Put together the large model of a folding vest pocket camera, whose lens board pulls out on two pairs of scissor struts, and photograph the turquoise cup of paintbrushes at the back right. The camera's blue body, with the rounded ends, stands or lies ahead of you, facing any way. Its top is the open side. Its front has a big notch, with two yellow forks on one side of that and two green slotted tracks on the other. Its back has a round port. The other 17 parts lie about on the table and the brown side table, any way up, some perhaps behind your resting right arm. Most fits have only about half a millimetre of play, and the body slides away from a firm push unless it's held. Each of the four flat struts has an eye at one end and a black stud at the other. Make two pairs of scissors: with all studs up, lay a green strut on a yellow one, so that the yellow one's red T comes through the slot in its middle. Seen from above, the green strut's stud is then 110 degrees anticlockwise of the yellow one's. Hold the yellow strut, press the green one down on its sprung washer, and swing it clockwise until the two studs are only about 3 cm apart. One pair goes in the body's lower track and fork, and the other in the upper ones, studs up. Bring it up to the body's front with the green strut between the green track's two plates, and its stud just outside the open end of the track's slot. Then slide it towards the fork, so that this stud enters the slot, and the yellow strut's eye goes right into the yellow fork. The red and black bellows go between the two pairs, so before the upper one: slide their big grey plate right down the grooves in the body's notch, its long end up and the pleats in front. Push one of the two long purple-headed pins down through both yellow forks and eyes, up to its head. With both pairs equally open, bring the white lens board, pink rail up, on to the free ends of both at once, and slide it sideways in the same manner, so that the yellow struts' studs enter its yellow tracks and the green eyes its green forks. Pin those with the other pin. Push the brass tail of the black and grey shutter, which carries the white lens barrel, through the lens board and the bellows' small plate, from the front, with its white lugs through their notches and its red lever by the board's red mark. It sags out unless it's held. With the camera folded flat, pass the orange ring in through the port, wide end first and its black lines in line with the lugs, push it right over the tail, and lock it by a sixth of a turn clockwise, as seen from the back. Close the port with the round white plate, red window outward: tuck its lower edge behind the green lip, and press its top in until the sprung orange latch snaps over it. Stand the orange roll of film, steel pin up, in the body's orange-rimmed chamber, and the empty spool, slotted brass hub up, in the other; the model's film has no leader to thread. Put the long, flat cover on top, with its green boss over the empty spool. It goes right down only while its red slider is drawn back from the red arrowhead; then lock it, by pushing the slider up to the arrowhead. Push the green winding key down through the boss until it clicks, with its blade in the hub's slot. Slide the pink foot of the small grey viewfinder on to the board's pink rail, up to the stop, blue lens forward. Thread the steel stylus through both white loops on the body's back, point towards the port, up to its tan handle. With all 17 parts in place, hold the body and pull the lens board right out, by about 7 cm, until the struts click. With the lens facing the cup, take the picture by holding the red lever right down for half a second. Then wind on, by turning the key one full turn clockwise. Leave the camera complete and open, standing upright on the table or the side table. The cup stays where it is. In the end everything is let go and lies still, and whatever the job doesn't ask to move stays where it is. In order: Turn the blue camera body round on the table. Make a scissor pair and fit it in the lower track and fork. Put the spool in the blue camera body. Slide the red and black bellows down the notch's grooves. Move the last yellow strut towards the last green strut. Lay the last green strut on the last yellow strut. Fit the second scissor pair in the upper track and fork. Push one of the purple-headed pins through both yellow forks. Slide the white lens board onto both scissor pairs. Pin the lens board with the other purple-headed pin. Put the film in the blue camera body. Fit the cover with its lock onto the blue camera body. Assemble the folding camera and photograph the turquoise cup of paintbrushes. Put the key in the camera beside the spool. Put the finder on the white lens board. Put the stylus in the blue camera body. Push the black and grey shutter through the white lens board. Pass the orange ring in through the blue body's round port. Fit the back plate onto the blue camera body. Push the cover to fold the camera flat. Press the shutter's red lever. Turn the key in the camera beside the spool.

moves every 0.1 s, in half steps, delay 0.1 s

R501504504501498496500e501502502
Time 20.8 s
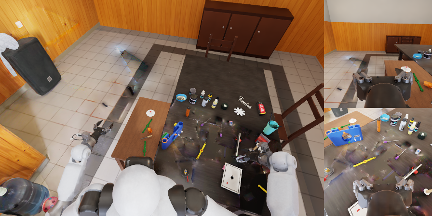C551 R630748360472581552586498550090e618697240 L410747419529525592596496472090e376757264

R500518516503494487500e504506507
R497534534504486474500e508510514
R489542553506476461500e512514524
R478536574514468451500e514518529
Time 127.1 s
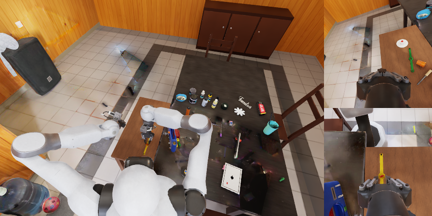C551 R482778385493597475403499523023e560675363 L436750422501573568592525471000e371655321

R499522498e484488500
R499518498e482484501
R505514503
R502512501
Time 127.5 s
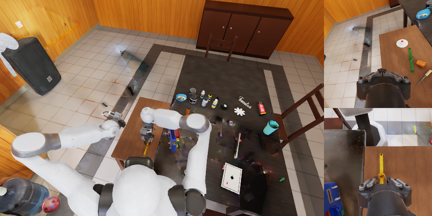C551 R482782385493597475403499523023e559674363 L436750422501573568592525471000e371655321

R501512502
R501512502
R501512502
R500512500
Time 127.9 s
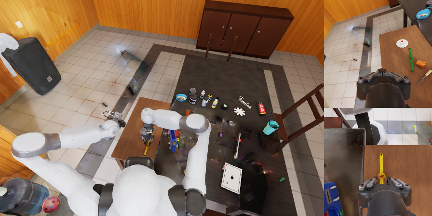C551 R482784385493597475403499523023e558675364 L436750422501573568592525471000e371655321

R500512500e490496501
R500510500e490496501
R501508502
R499508502
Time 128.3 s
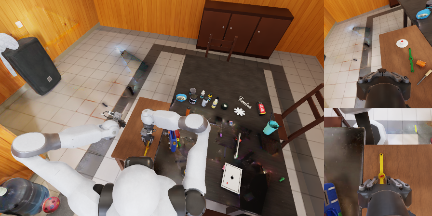C551 R482786385493597475403499523023e557675364 L436750422501573568592525471000e371655321

R501510502
R501510502
R501510502
R500510500
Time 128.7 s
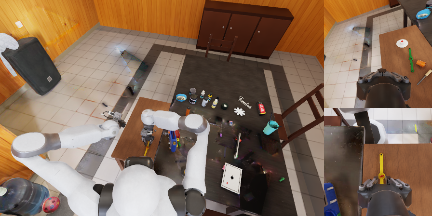C551 R482788385493597475403499523023e557676364 L436750422501573568592525471000e371655321

R500510500
R501508502
R501504502
hold
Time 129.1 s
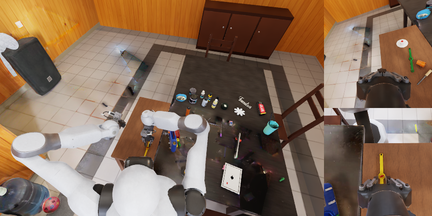C551 R482789385493597475403499523023e557677364 L436750422501573568592525471000e371655321

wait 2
R500504500
R500508500
R500510500
R500510500
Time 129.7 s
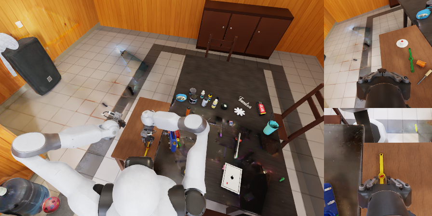C551 R482790385493597475403499523023e557677364 L436750422501573568592525471000e371655321

R501510502
R500510500
R500510500
R500510500
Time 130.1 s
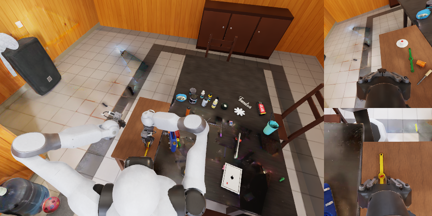C551 R482792385493597475403499523023e556678365 L436750422501573568592525471000e371655321

R500506500
Re504512501
Re504510501
hold
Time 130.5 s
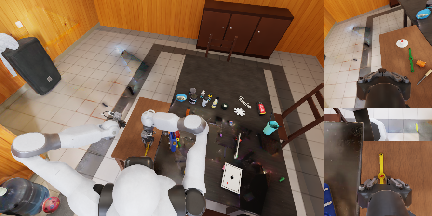C551 R482793385493597475403499522023e556679365 L436750422501573568592525471000e371655321

hold
hold
R500500500500500500514
R500498500500500500514
R500498500500500500512
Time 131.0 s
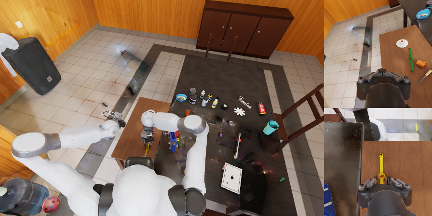C551 R482793385493597475403499523027e557680365 L436750422501573568592525471000e371655321

hold
R503464510
R505432517
R499446519
